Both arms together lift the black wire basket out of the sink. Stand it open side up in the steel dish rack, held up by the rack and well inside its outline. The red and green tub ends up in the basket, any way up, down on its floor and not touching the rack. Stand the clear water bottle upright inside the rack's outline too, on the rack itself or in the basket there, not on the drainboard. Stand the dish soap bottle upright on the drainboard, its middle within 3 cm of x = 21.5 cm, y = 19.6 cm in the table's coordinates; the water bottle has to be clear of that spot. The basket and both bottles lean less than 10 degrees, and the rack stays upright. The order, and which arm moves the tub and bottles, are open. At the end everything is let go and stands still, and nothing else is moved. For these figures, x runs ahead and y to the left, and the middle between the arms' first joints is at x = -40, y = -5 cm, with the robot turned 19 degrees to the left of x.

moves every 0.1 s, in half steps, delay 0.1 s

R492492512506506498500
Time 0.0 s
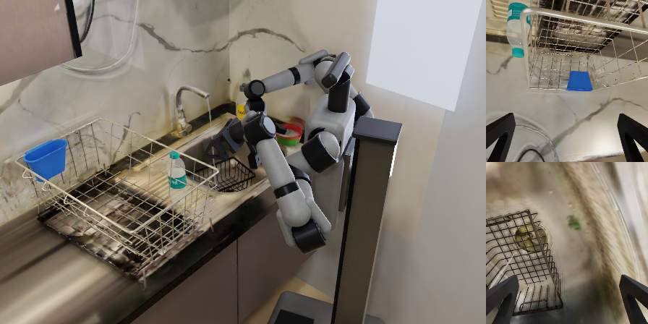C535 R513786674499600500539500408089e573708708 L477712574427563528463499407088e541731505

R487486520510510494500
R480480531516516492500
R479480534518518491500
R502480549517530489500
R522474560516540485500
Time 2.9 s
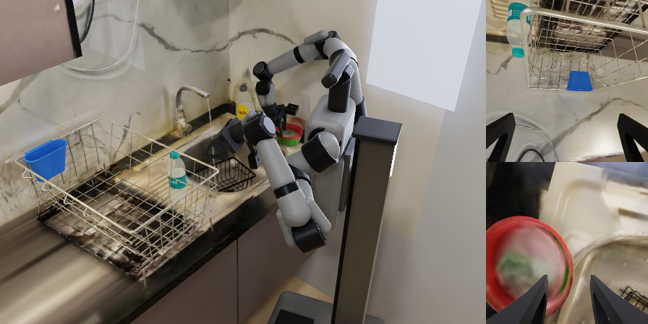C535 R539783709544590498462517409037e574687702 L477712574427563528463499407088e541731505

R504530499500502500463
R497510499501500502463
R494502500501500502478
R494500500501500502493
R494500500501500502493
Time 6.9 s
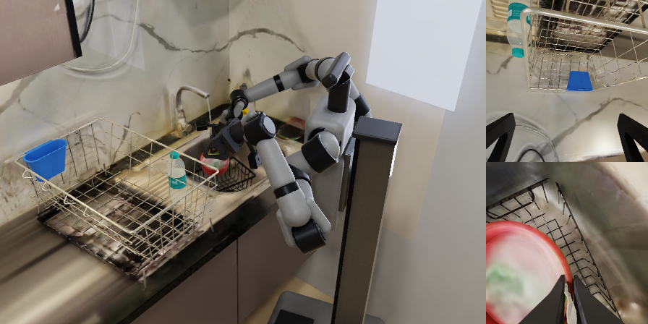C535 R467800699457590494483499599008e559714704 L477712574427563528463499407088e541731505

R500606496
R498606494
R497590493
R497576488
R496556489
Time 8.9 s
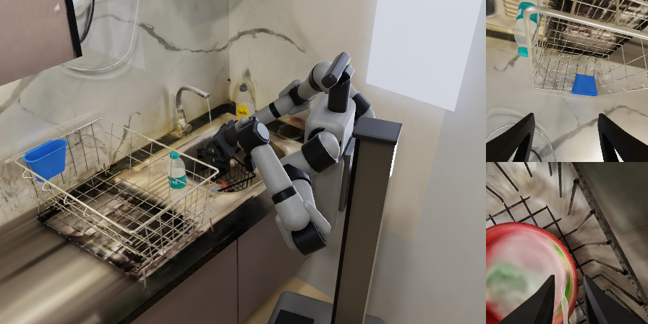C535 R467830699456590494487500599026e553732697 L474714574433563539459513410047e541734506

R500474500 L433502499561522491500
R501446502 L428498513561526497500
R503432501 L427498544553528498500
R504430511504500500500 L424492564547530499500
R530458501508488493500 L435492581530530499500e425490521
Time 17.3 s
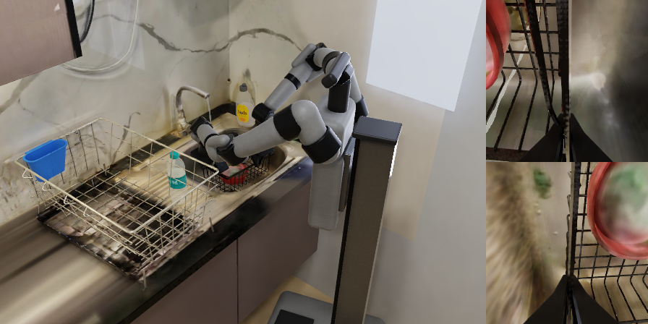C535 R513801682499599511428492569003e566697703 L460801678482595525428505430004e492724591

R493390466501500502497 L489392461500498500496
R499388460498496501497 L494392451497496499496
R496388463499496503497 L493392449497494499497
R502390461497494503497 L496392446498494501497e489448440
R504392462497494503497 L500396444498494501497e494450440
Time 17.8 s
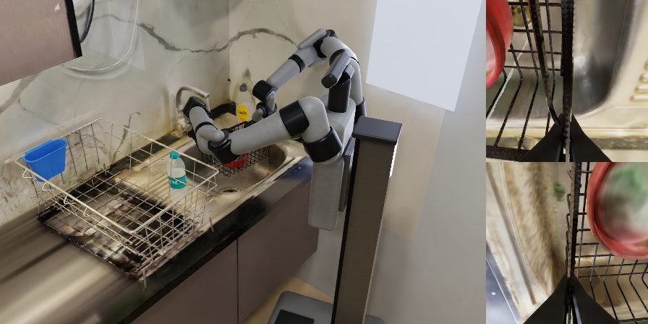C535 R513775672499600509427493568004e572683700 L460775668483596522429504429004e487712577

R504392462499492503497 L501396444497492499497
R502390463499492503497e534426461 L499394442496490501497
R501398463499490503497e536426454 L496400441497488503497
R498404467500490504497 L496406441497488503497e513442445
R493418466500488504497 L489418440497484503497e515450447
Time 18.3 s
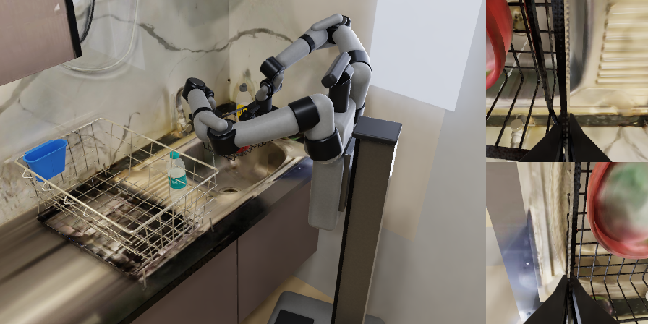C535 R516748661500600504423498563003e580667692 L464748652482597517434501425004e489695562

R489424472500486506497 L488426442499484503497
R487430473500484506497e531456458 L485430441500482504497
R485434472500482506497e529454454 L487432439500482504497
R477432468503480507497 L481430430500476504497
R470432467501476508497 L476426422498472507497
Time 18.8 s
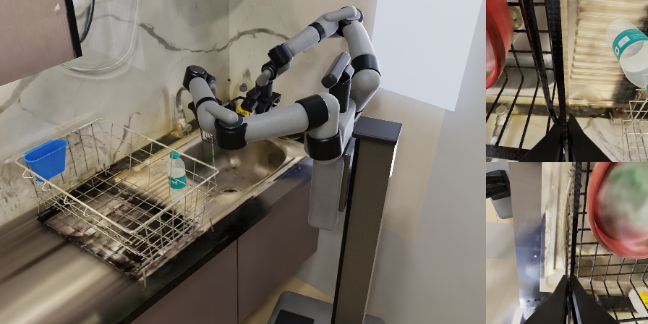C535 R514733654498600502415497552004e585659685 L464732638479597513444499417004e496683550

R461434466501472508497 L474426411498468507497
R454434464499468509497 L471426406499466509497e565440440
R445440464500462511497 L470430398499460509497e571444440
R437444465503460512497e483486483 L470430398502458510497
R425450463503456512497e467490487 L468438392503454512497
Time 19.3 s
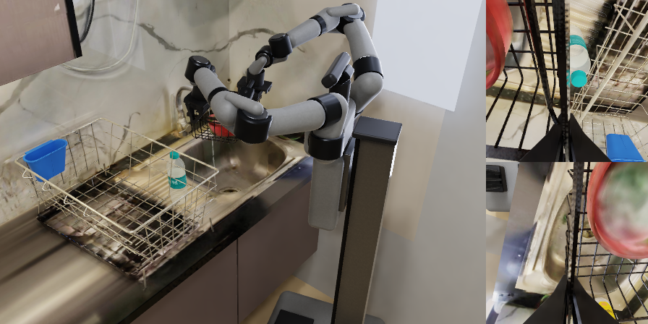C535 R505721646493600500404493529004e584656682 L460717618472596505467496406004e508671537

R416454462503454514497 L469446390503450512497
R403462461503450514497 L470456391503446514497
R395470462503446514497 L471464393505444513497
R390476460505446513497 L472474401504446511497
R390480460504450511497 L474482411504448511497
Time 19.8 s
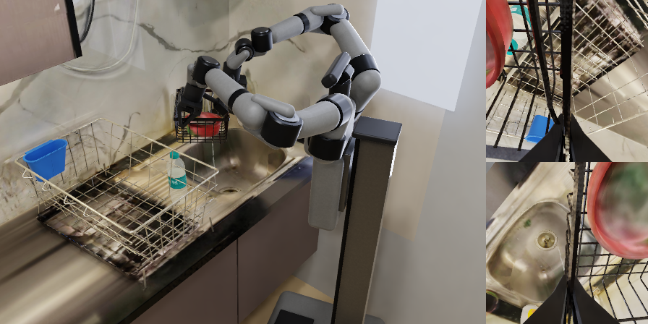C535 R482713637484599497402484485004e570657680 L453707593464593493512497401004e524666525

R389484458504452511497 L475490420506450510497
R390488455504454511497 L475496426506454510497
R394492454506458509497 L474502435506458509497
R397496450506460509497 L474508439506460509497
R405502449505464507497 L472516446507466506497
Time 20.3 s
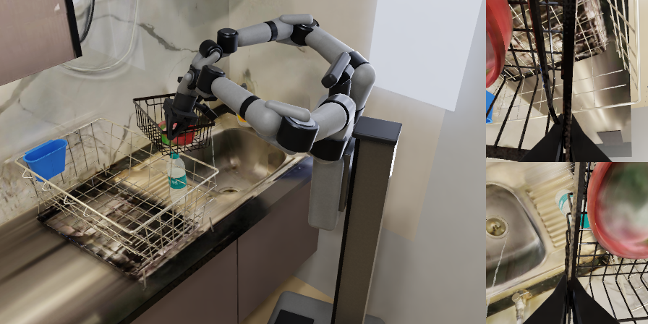C535 R455711626479598494418479447004e546665675 L447706574462591481551504414004e532666520

R413508448504468505497 L472522451506470504497
R420514450504476505497 L466528457506476504497
R425522452501480504497 L465538460507480502497
R434534447503482501497 L462552457506484500497
R439544444502488499497 L458562454506486498497
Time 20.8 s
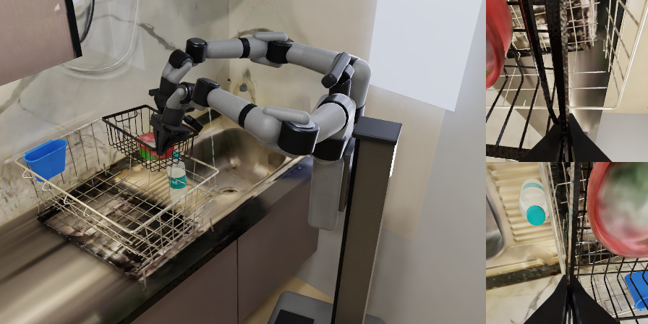C535 R435717616478597494433480428003e527676660 L441713563464590476569508428004e532668519

R455566445501496497497 L457582450506496493497
R467580444500504496497e471530417 L453594452505504491497
R478588449500508494497e480530426 L451600453503510492497
R483588451500512496497 L454602454503512492497
R488584458499512496497 L459596460504510494497
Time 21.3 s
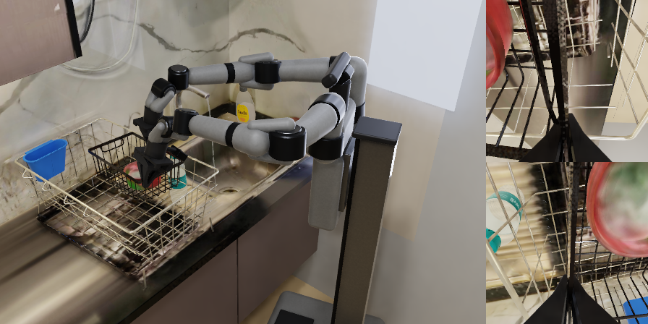C535 R426736605483598497431486429003e518685641 L430733552469593479568506427004e525673519

R488578464499510496497 L465592466502508495497
R489568468497506497497 L470580473503508497497
R493566472497506497497 L476576477503506497497
R496562478 L480572482503504497497e473536496
R495558483499504498497 L483568485e474538495
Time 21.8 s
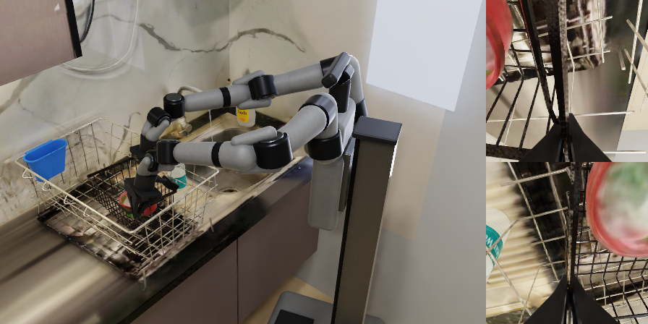C535 R424756599486599499425489435003e515696634 L423754545471594483562505422004e517679520

R496544484 L490558487502500499497
R500536485 L497544486
R498514490 L493522494
R497504493 L495512493
R497500493 L496508495
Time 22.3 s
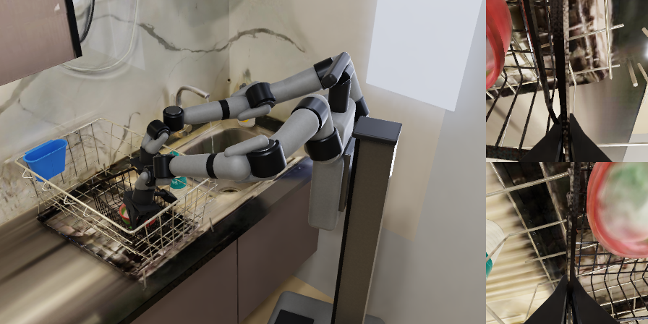C535 R423764598487599501424491436003e513703633 L422763544471594484561505421004e514684520

R498502494 L496506495
R500500494 L496506495
R500500496 L496504495
L499504496
hold
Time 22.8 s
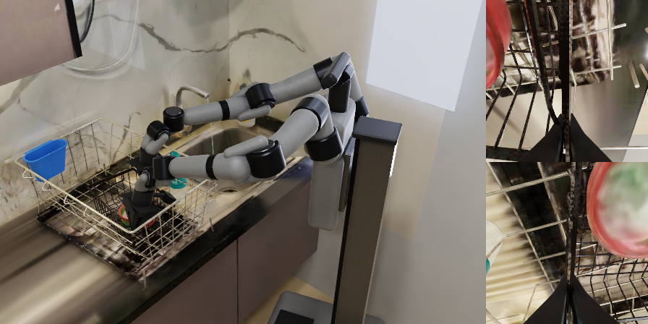C535 R423764597486599501424490436003e513703633 L421764544471594485562506421004e514685520

hold
R499500498497500499519 L500498500500500500519
R499500498497500499519 L501494502500500500519
R500476500503500501515 L501468504500500500515
R501450502 L500440504
